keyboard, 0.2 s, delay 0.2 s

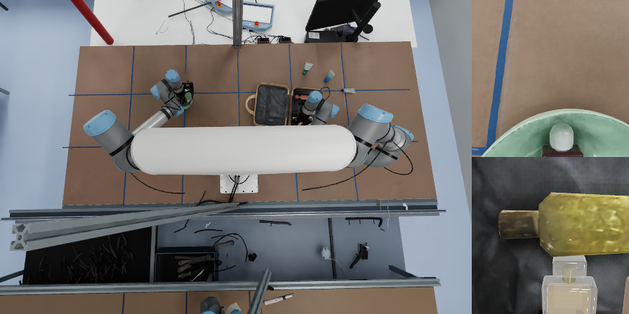R 449 1598 511, -3 96 -28, 99 0 -12, 32. L -373 1584 697, 1 100 -6, 13 -6 -99, 50. Camera 1620, 0 98 18, 100 0 0

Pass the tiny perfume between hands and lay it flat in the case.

R> x32
